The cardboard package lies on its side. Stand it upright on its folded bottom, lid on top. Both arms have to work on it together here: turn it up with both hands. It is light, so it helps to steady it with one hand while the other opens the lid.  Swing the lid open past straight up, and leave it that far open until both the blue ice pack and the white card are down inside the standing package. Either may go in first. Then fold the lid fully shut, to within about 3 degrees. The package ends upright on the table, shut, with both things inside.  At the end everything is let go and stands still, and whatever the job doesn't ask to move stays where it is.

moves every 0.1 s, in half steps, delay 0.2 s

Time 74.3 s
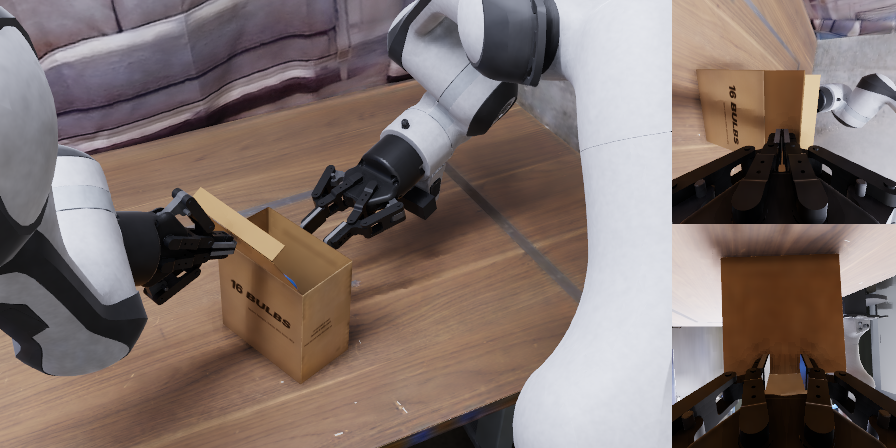C539 R493668452432526431571497429034e551573409 L469649427561551561534414537001e448538307

R501508503504496506500 L563504568471496533499
R501508503504496506500 L561530572472496531499
R501508503504496506500 L557550574472496531499
R501508503502496505500 L541550562481498520499
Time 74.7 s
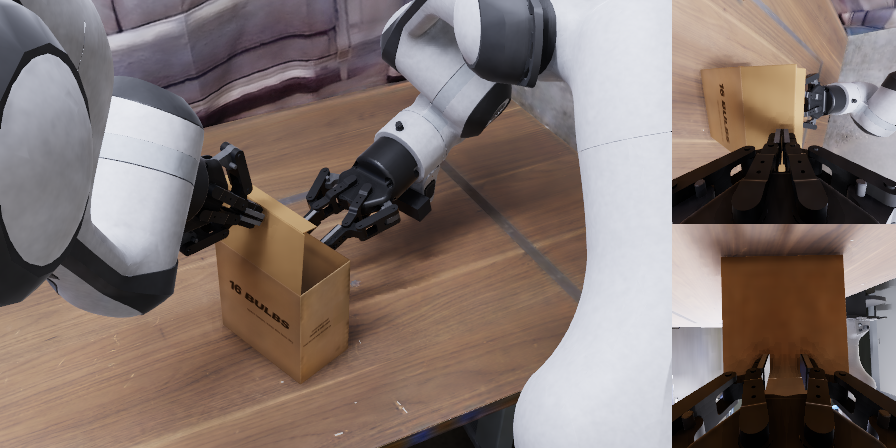C539 R492669451433526431571498430034e551573409 L478645434548573549551431552001e452539309

R501508503 L536554555482496518499
R501508503 L526554546485498517499
R501506503 L524548543484496519499
R501504503 L522532537491496514499
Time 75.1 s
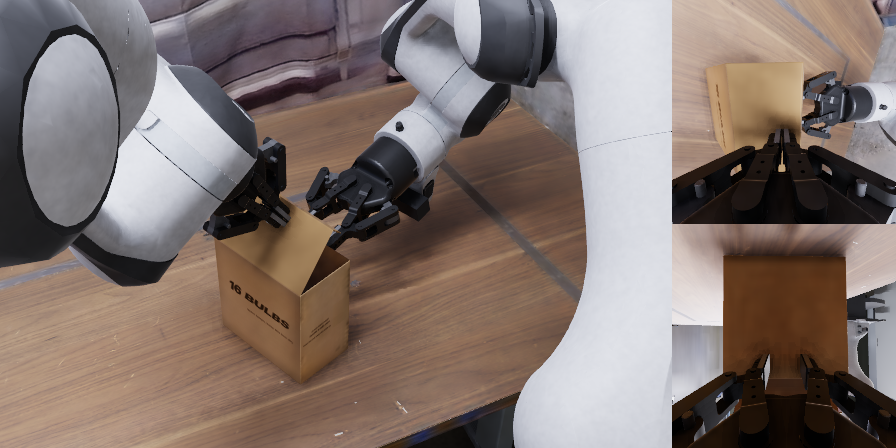C539 R492669451433526431572500431034e551573409 L483651439540583539557444559001e452542317

L522528533493498510499
L519524529497500507499
R504494500 L516522526496500505499
R503494499 L517522524496500505499
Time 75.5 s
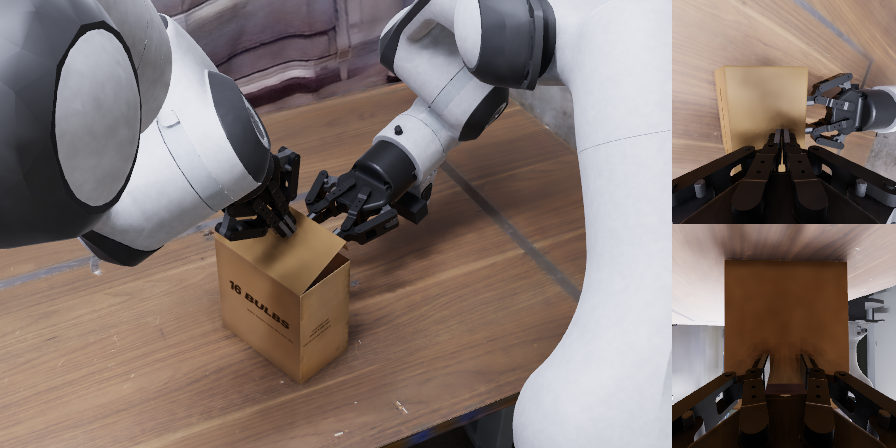C539 R492670452433526430572500431034e551575410 L484657442532589533561454564001e452545323

R503494499 L518518522
R501496498 L517518519
L518518518
L516518517
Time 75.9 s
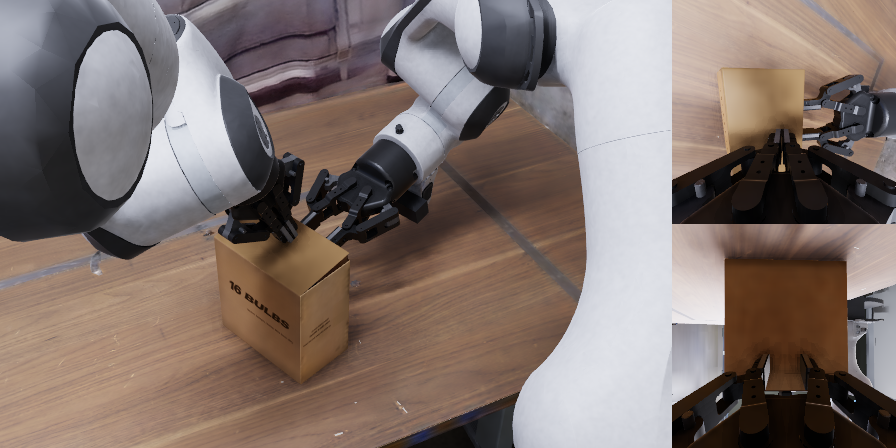C539 R492670452433525430573500431034e551575410 L484660443530590531562457565001e453546326

L516512517
L515508519
L514508518
L514508518
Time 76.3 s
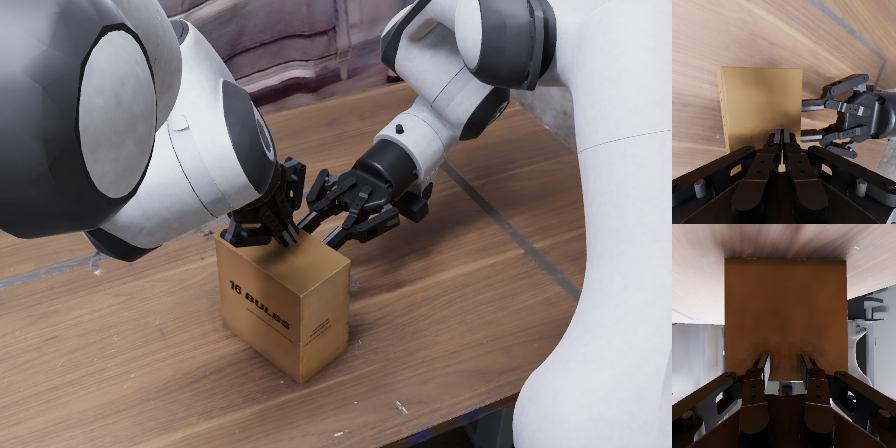C539 R492670452433525430573500431034e551575410 L484661443530590530562457565001e453546327

L514508518
L514508518
L512508517
L509508513
L506508512
L504508506
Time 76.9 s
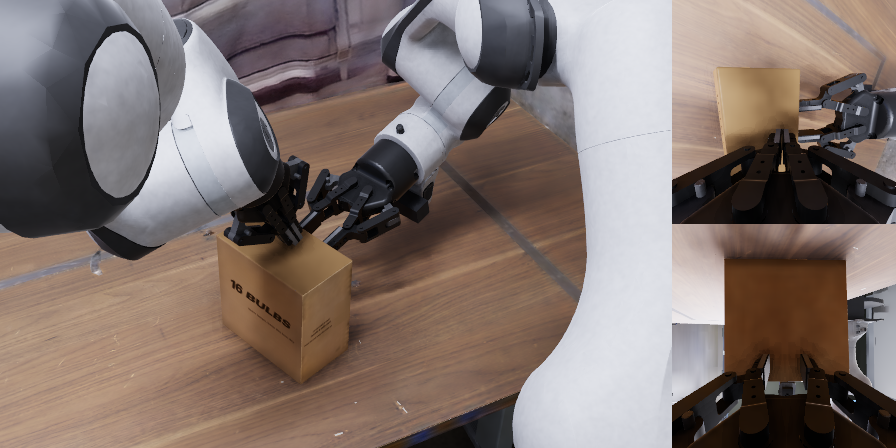C539 R493670452433525430573500431034e551575410 L486661444530590531563457565001e453547327

L499506502
L496506498
L493506497
L493506497
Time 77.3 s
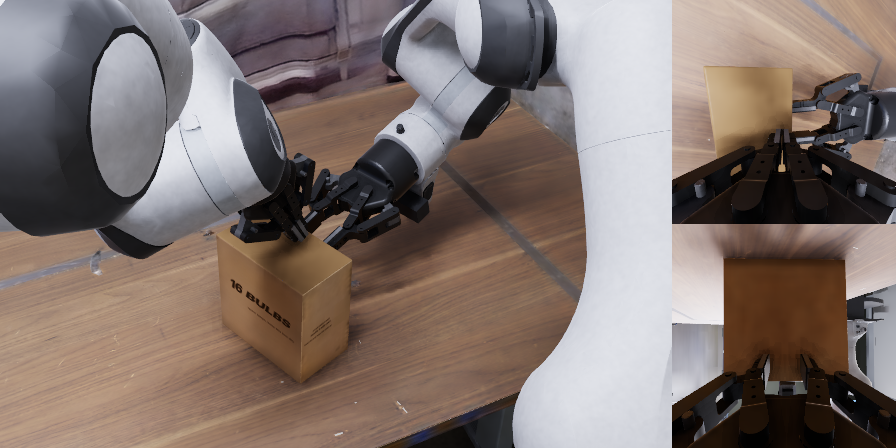C539 R493670452433525430573500431034e551575410 L487661446531590531563456564001e454547328

L493506497
L493506497
L493506497
L493506497
L493506497
R515496514501500498526 L490476493500498500540
R532492531501500498526 L487448489500498500540
R546490547500500500526 L486422489500498500540
R557468561500500500514 L465400458497500501535
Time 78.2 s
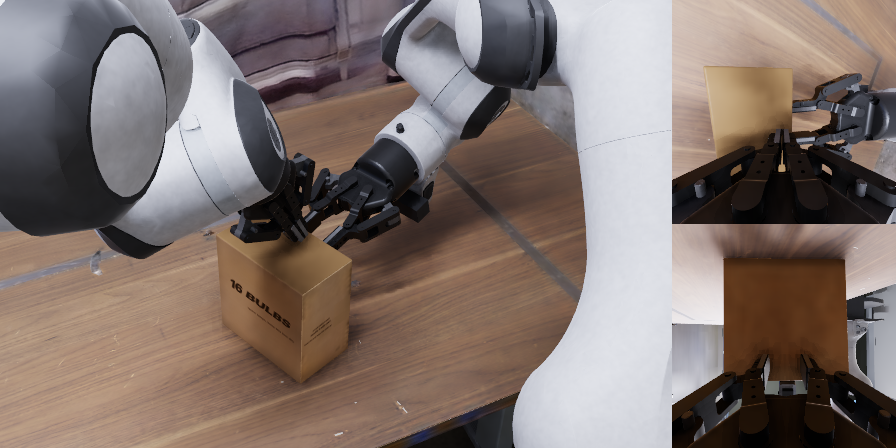C539 R493669452434526430573500431046e552575410 L487661446531590532562456565015e453547328

R563448571 L447378430497500501522
R564430573 L431366404497502501509
R548450557 L443392408
R545446553 L437398392
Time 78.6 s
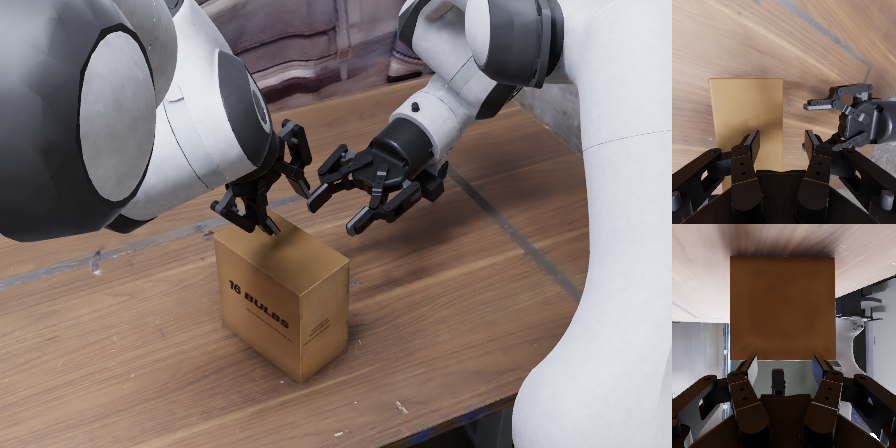C539 R499663457433526430572500431060e554574410 L483652446530590533561455565049e453545324

R532470535 L458432408
R523486527 L472456424
R517500519 L486474442
R515508514 L494484453
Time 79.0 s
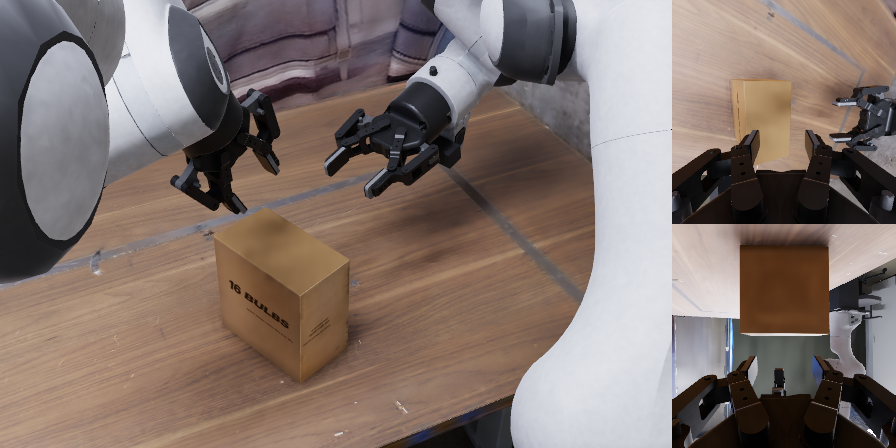C539 R503654463433526430572500431060e557574410 L475640439530590533560456566050e452540311

R515510514 L495484464
R515510514 L496480476
R513508515 L500478487
R509508513 L503482495
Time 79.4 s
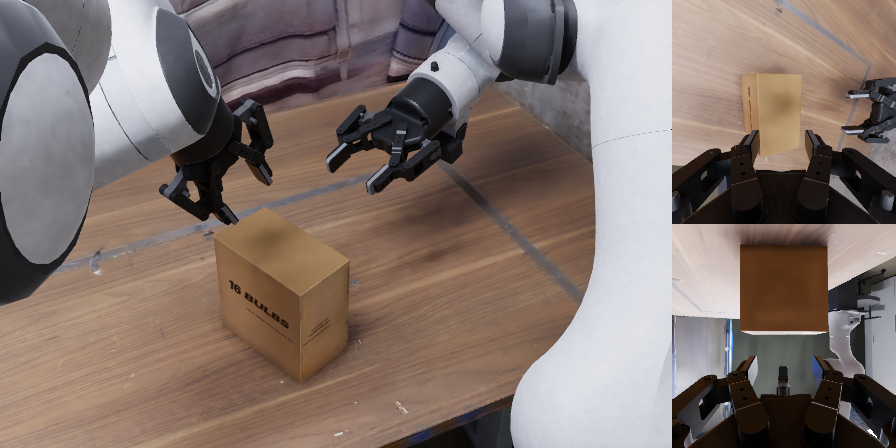C539 R504654463433526430572500431060e557574410 L474640434530590531562457566050e452538307

R506508510 L504490500
R500508504 L505500504
R497504501 L504506506
R496500500 L501506507
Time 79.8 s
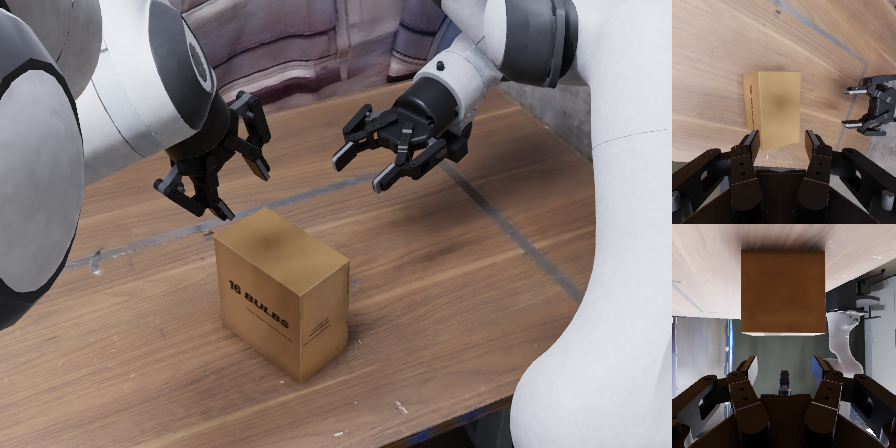C539 R506655465433526430572500431060e558576411 L474636432530590531563457565050e452537303

R496496498 L501506507
R496494498 L503504508
R499496497 L503504508
R499496497 L503504508
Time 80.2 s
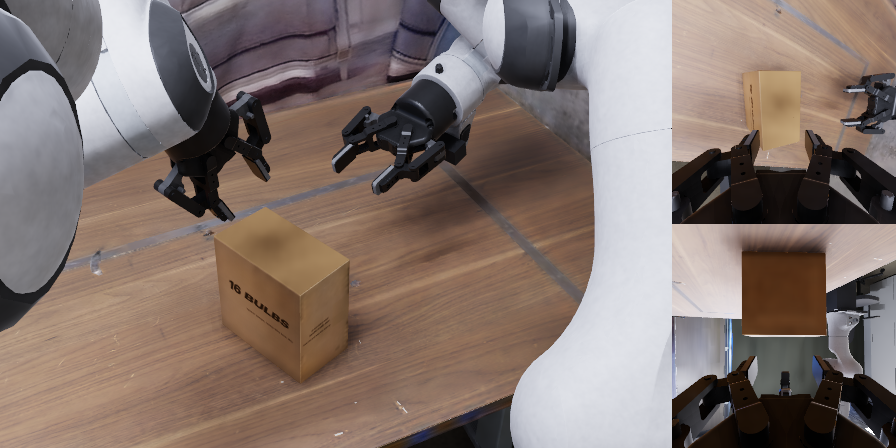C539 R505655465434525430573500431060e558577412 L474637431530590531563457565050e452537303

L503504508
L503504508
L503502508
L500500509
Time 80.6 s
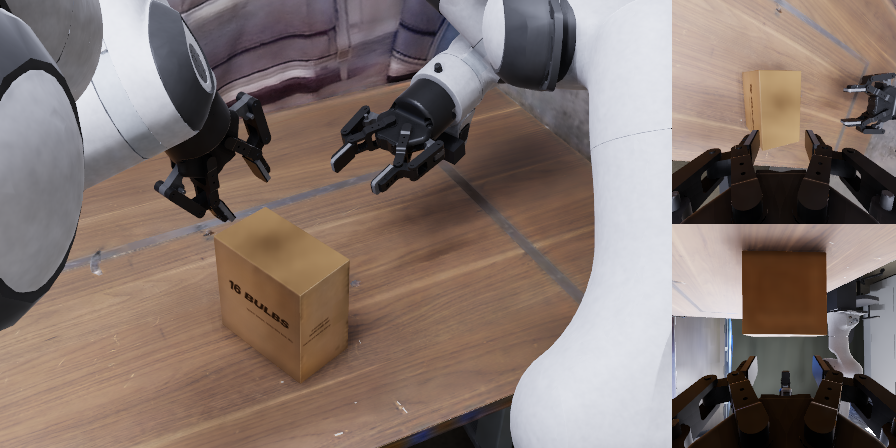C539 R505655465434525430573500431060e558577412 L474637431530590531562457565050e452538303

L500498509
L501498507
L500498504
hold
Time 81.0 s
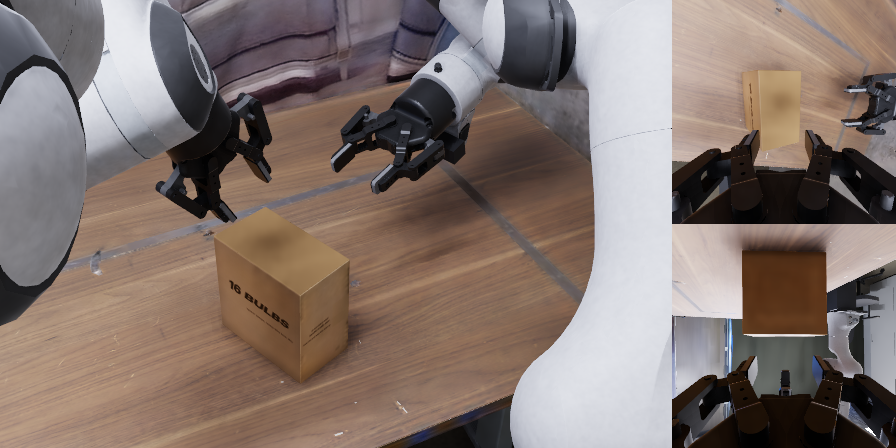C539 R505655465434525430573500431060e558577412 L474637432530590531562457565050e452538304

hold
hold
hold
hold
hold
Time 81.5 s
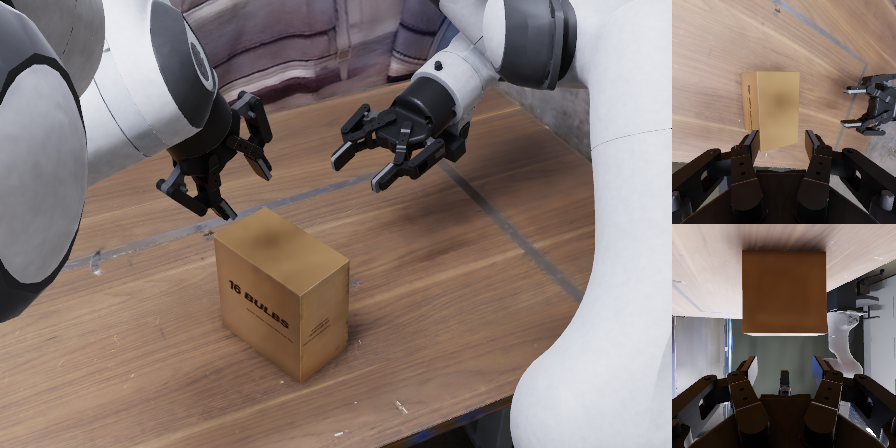C539 R505654465434526430573500431060e558577412 L474637433530590531562456565050e452538304

hold
hold
hold
hold
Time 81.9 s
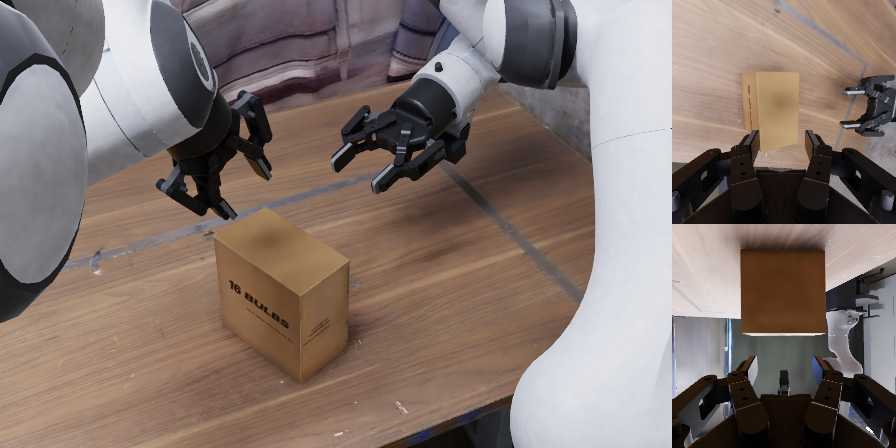C539 R505654465434525430573500431060e558577412 L474637433530590531562456565050e452538304

hold
hold
hold
hold
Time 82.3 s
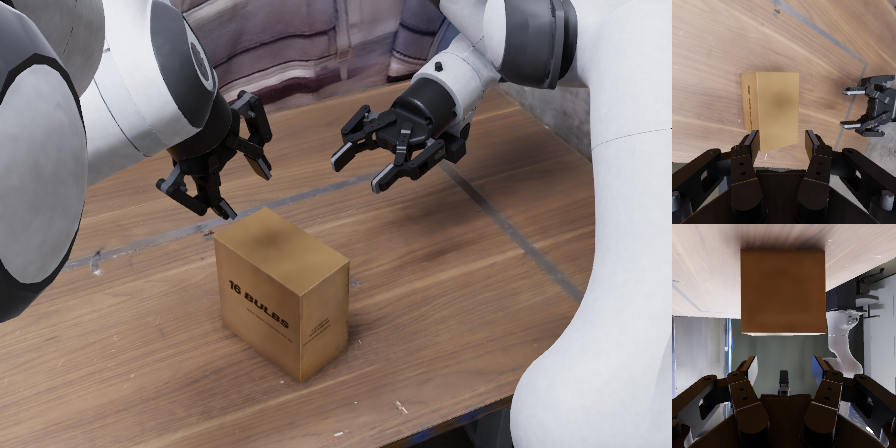C539 R505654465434525430573500431060e558576412 L474637433530590531562456565050e452538304

hold
hold
hold
hold
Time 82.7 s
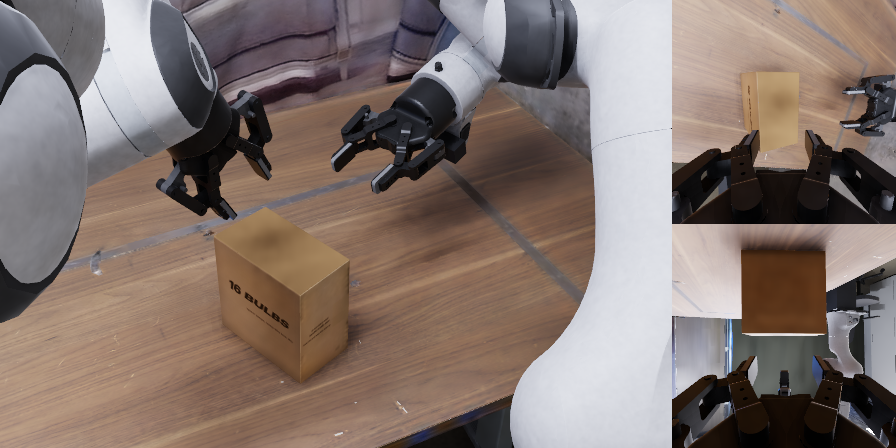C539 R505655465434526430573500431060e558576412 L474637433530590531562456565050e452538304

hold
hold
hold
hold
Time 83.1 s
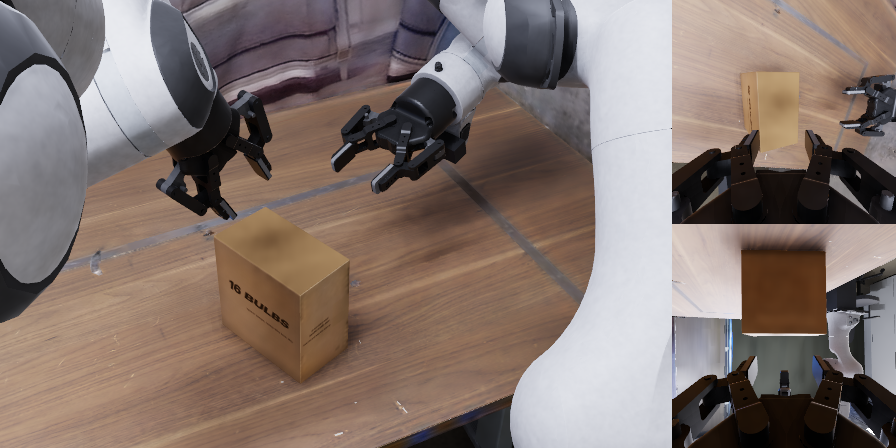C539 R505655465434526430573500431060e558576412 L474637433530590531562456565050e452538304

done
